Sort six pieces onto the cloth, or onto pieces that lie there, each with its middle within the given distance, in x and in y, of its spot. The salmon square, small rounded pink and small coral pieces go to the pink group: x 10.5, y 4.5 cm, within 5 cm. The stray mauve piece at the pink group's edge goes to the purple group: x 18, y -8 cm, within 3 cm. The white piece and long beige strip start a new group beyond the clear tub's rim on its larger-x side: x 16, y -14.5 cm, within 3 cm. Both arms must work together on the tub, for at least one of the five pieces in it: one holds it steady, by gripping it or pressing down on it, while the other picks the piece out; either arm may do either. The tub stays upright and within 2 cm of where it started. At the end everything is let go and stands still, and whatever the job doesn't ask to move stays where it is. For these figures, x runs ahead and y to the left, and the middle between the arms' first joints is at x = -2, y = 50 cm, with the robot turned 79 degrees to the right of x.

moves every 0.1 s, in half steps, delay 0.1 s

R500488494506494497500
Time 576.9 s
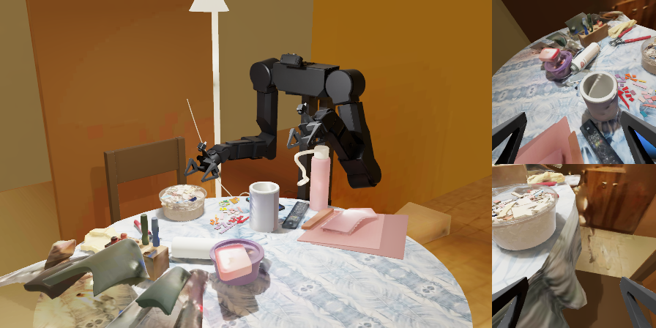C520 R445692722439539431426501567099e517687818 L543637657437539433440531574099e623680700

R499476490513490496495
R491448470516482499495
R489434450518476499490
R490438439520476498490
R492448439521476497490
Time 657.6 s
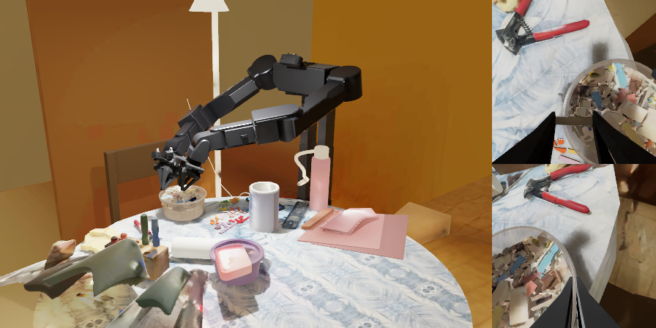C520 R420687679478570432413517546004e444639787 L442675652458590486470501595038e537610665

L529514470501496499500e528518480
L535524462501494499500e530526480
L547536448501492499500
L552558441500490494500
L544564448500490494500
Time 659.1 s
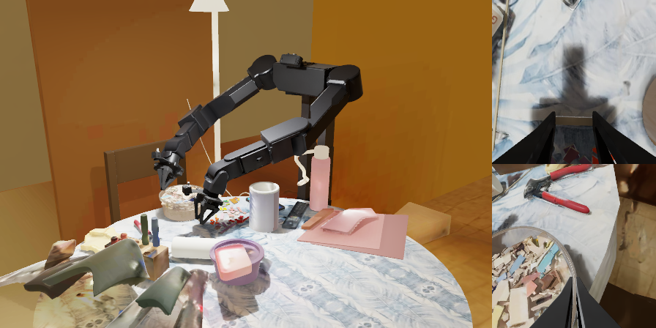C520 R420687679478570432413518546004e444639787 L458697632462591482454499589038e544622663

L505530506
L503528506
L501528507
L504530507
L505530506
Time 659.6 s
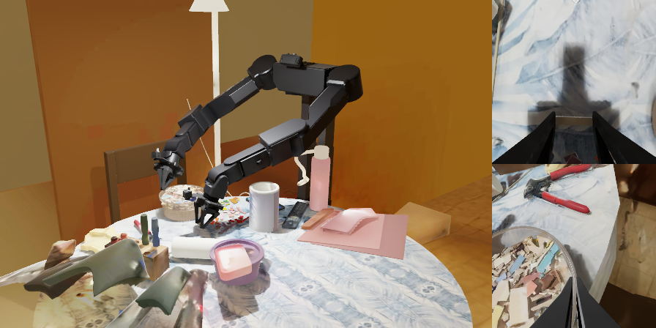C520 R420687679478570432413518546004e444639787 L458701631462591481453499588038e542624665

L505530506
L505530506
L504524507
L504518507
L505516506
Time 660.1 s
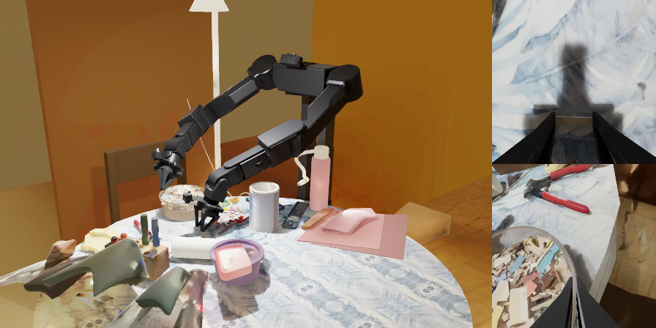C520 R420687679478570432413518546004e444639787 L458703631462591481453499588038e541625666

L504516507
L503512509
L501506504
hold
hold
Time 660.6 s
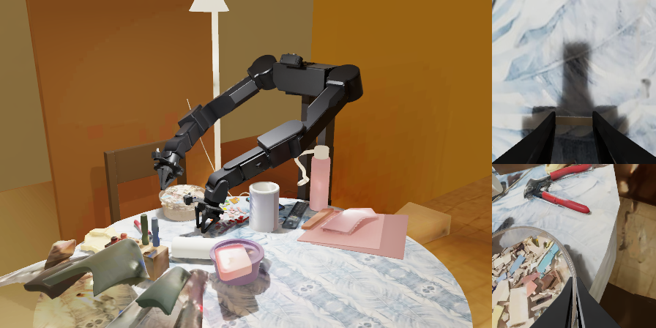C520 R420687679478570432413518546004e444639787 L459705632464591481454500589038e540626667

L500500500499500499514
L500498500499500499513
L499498501500500500508
hold
hold
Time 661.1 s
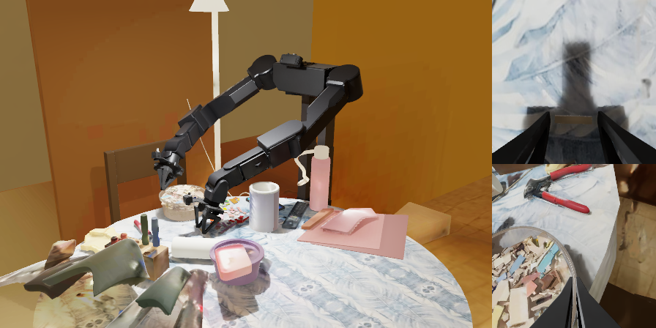C520 R420687679478570432413518546004e444639787 L459705632464591481454501589050e540625667

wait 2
R500500500500500500522 L499486499
R500500500500500500522 L500474500
R503498497500500500514 L496448504501506501500
R513494491 L494422500501510501500
R513496491 L498422489499508501500
R513490491 L493426504497512503495
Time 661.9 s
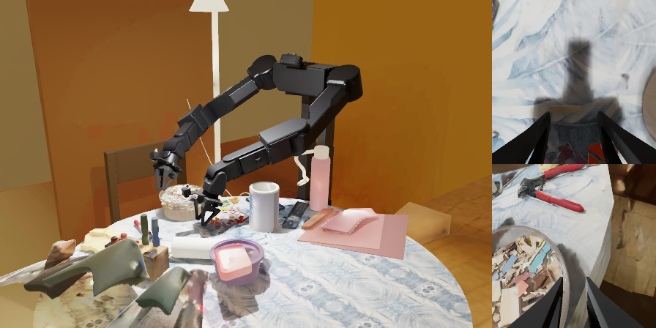C520 R418687680477570433414517548024e444639787 L458697634465592483457501590050e543622663

R512486489 L493432525501514501495
R510482490 L490428534501516501500
R509482489 L492444515500510503500
R504468496 L489452526500510503495e512490489
R500458503 L491460544501510499495
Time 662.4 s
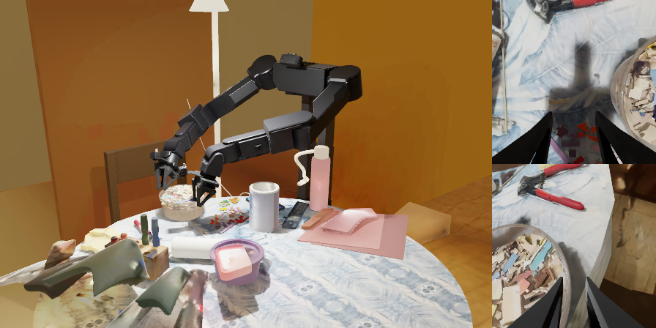C520 R419687681477571434414517548024e444638787 L456682639464592486466502594044e546615658

R494448508 L484456562504514502500
R493458504 L487468542501512501500
R488458517 L484474545499510501500
R483458535 L481478556500510500500
R473452550 L476482577501516501500
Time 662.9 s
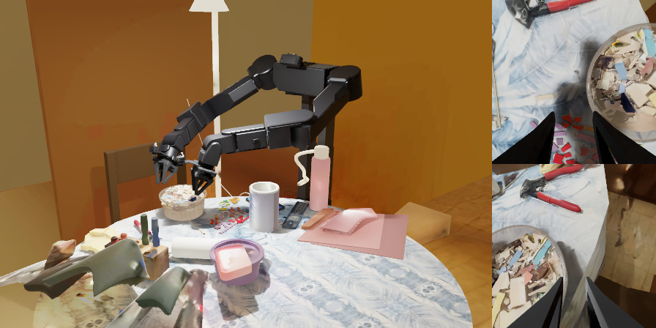C520 R417681685478572434414517547024e442636792 L454676649464593489473501596040e547613658

R480466535 L479486560501514501500
R488472531 L481492559500514500495
R490472539496496498500 L482498555499512499495
R478472553 L479500560500512500495e481514518
R476482550e501498548 L476504571500514500500e478520523
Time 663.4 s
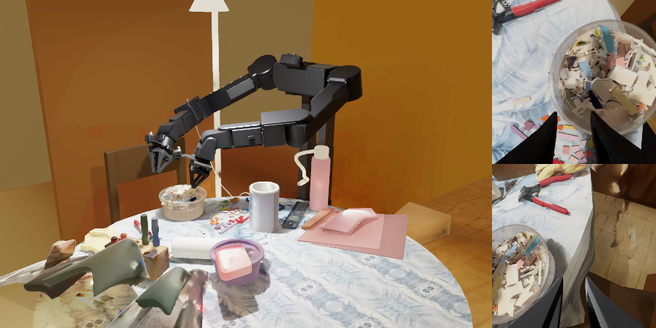C520 R410674696477570433413517547024e440632802 L450675662464593492482502598034e543614661

R492490532e505504531 L479512574506512500500
R508494509 L483522567503512497500
R507496505 L485520560501512499500
R506496500 L487520545500510500500
R507498499 L490524536501508499500
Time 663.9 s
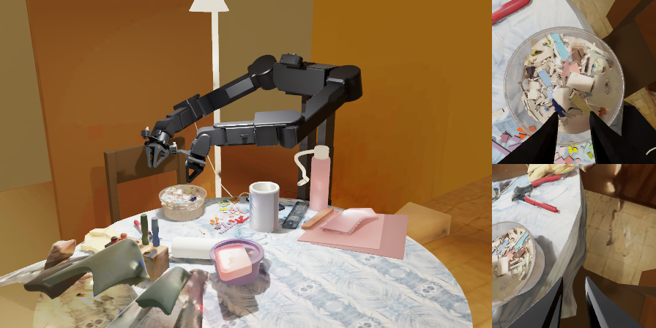C520 R407672702477570433414517548024e440631808 L444677676464593497492501600033e538616666

R507498499 L492530521
R507498499 L490532507
R506498500 L496524498
L497522494
L496520496
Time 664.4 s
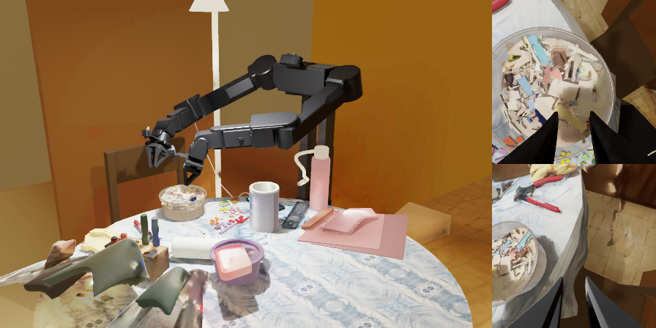C520 R408672702477570432414517547024e440631808 L442681680464593498495500600033e535619669

L496520498
L497520500
L497520500
L497516500
L500516500
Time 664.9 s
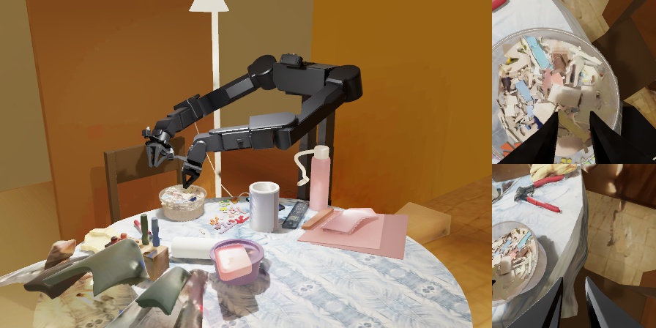C520 R408672702477570432414517547024e440631809 L441684680464593498495500600033e533619671

L497516500
L500514500
L500512500
L501508501
L500506500
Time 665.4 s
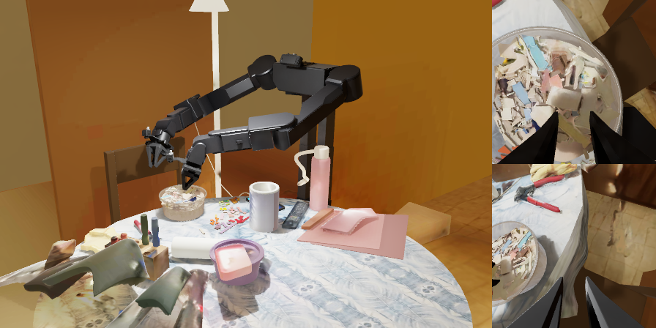C520 R408672702477570432414517547024e440631809 L441685680464593498495500600033e533620672

L501506501
L501506501
L501506501
L501504501
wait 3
L500504503
L500508506
L500512506
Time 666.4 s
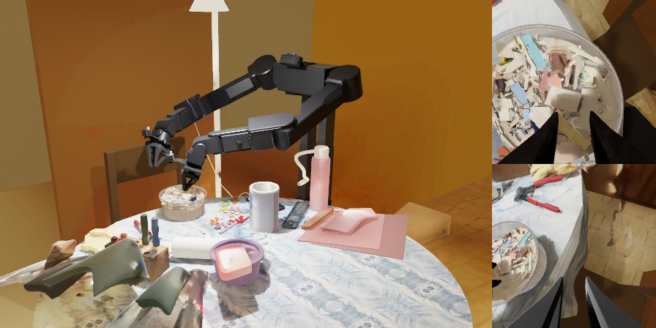C520 R408672702477570432414517547024e440631809 L441687680464593498495500600033e533621672

L500512503
L501512499
L500512497
L501510499
L500510500
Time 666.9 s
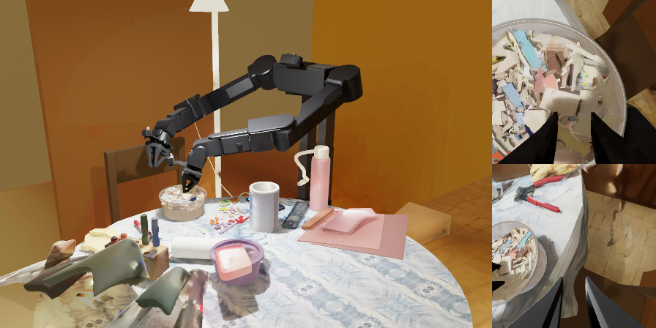C520 R408672702477570432414517547024e440631809 L441689681464593498495500600033e532622673

L500508500
L501508499
L503506500
L503506500
L503506500500500500495
L503506500500500500495
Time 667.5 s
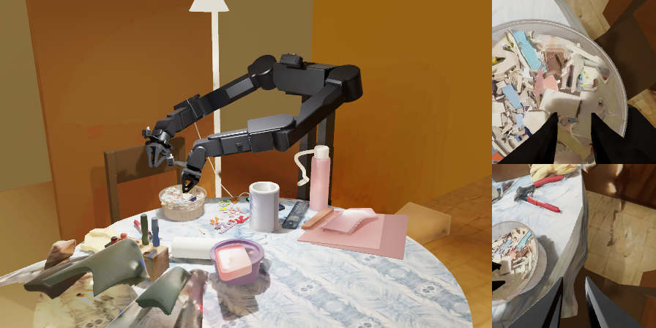C520 R408672702477570432414517547024e440631809 L440689681464593498495500600032e532622673

L503506500500500497490
L504508499500500497490
L503506497500500497490
L504506496499498499490
L504506496500498500492
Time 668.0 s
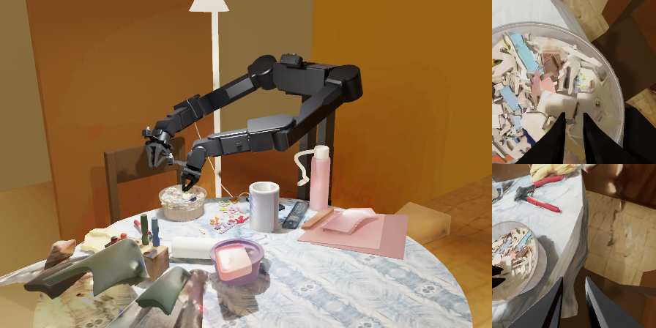C520 R408672702477570432414517547024e440631809 L440689681464593498496500600015e532622674

L504506496501500499494
L504506502501502499495
L503504500500500500495
L503504500500500500495
L501494501500500500505
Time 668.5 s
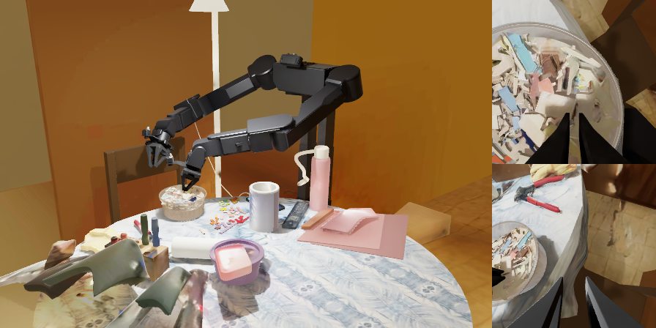C520 R408672702477570432414517547024e440631809 L440689682464593498496500600009e532622674

L501486501
L503480500
L501472499
L499474496
L493474495
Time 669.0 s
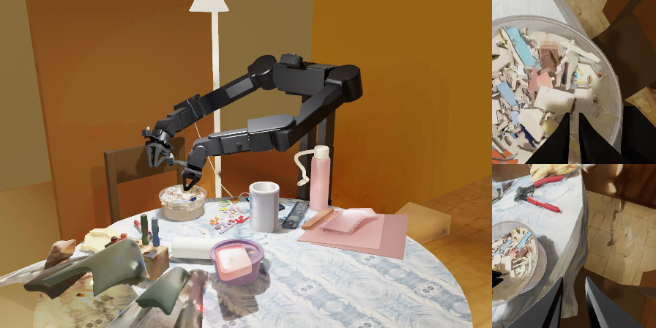C520 R408672702477570432414517547024e440631809 L441689682465594498495500600009e532622673

L490474495
L490474495
L490474495
L490474495
L493480495
L493484495
L496488496
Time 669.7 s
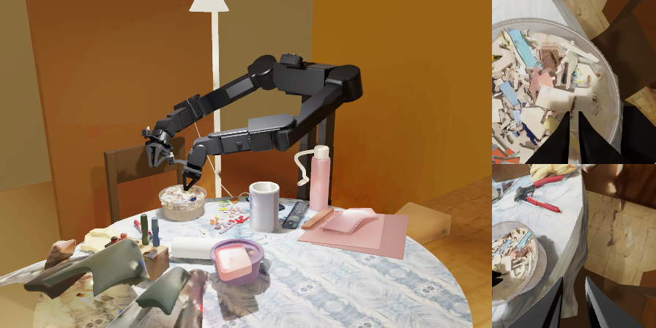C520 R408672702477570432414517547024e440631809 L441688682465594498496501600009e532621673

L497494500
L497496500
hold
hold
hold
hold
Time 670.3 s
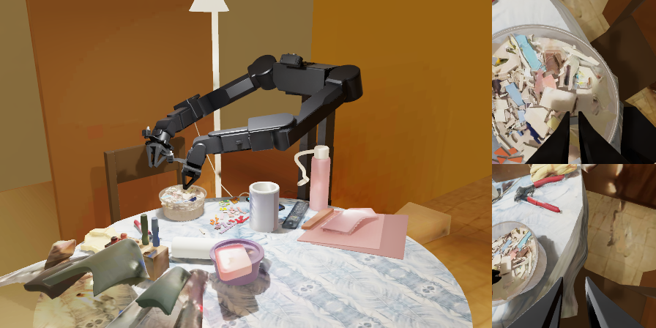C520 R408672702477570432414517547024e440631809 L440687681464593498496501600009e533620672

hold
L500488500
L500476500501498499500
L509454478501492499500
L520440457500488500500
L528452436500486500500
L531474433501488499500
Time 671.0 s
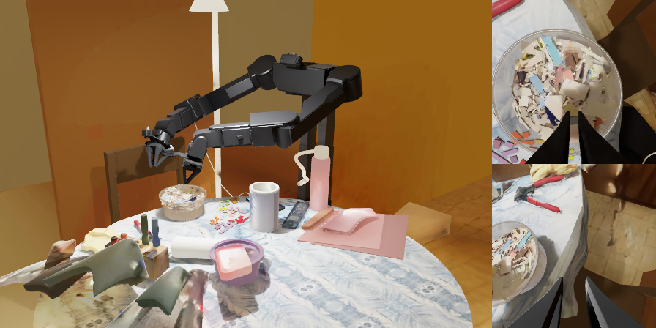C520 R408672702477570432414517547024e440631809 L443678675466594495489501599009e535617669

L532490437501488499500
L521496464501492499500
L520498460501492499500
L522504453503492500500
L532508432501488499500e532514479
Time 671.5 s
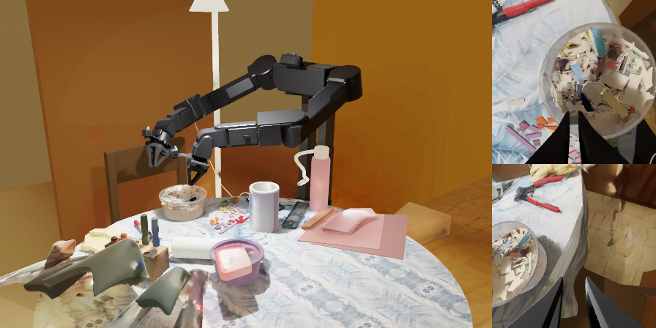C520 R408672702477570432414517547024e440631809 L448675663467594493481501598009e541615663

L528510442500488497500e526514484
L525524447501486499500
L530542453502488496500
L535546443503488494500
L539552431503484494500
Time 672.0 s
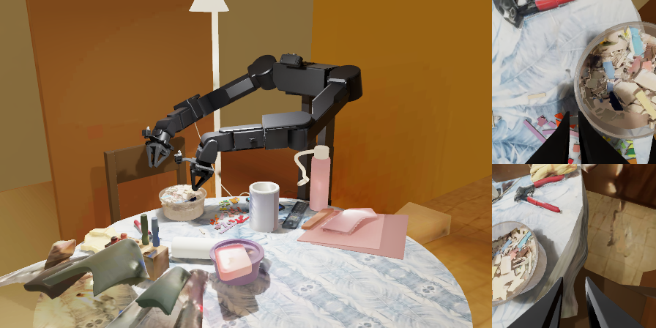C520 R408672702477570432414517547024e440631809 L453676650467594490473501596009e545616660

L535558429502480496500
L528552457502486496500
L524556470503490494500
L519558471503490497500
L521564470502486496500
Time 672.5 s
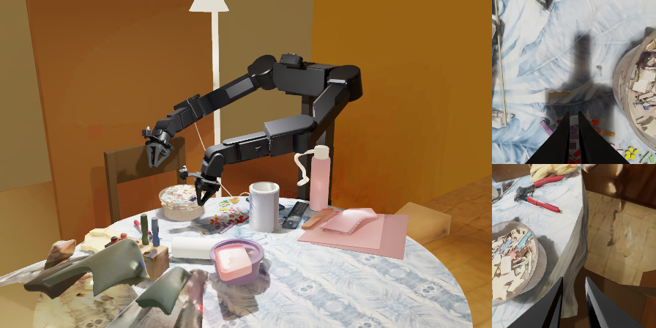C520 R408672702477570432414517547024e440631809 L459685637469594487464501593008e547619659

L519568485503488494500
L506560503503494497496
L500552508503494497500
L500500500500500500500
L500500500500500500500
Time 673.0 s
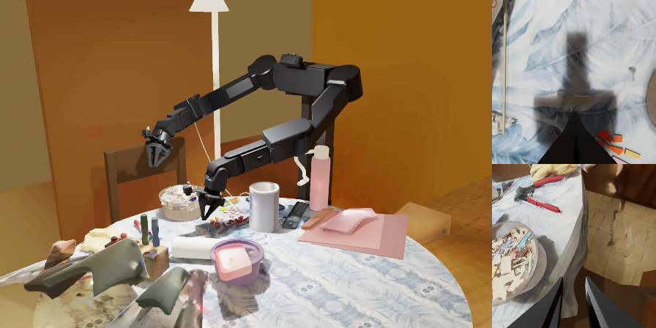C520 R408672702477570432414517547024e440631809 L462696632472595485456501590000e545623662

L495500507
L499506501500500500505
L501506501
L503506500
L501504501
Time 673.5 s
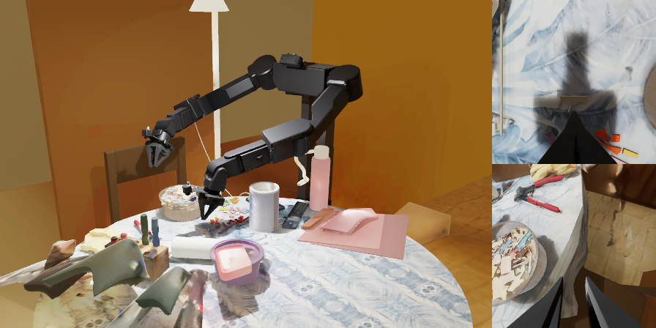C520 R408672702477570432414517547024e440631809 L461695633471595485457501590000e545623662

L498504504
L500506503499504499514
L503508500499508499507
L506508500494516500506
L507510499490524498500
L510512499486532497507
L513512496486536497506
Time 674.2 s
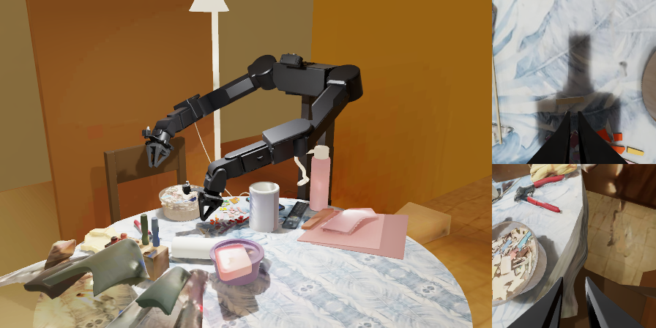C520 R408672702477570432414517547024e440631809 L461697634469594486470504595008e546623661

L513512499486538497508
L512508495486536497505
L509504495486536497507
L507504490485536498505
L512508486485530498500
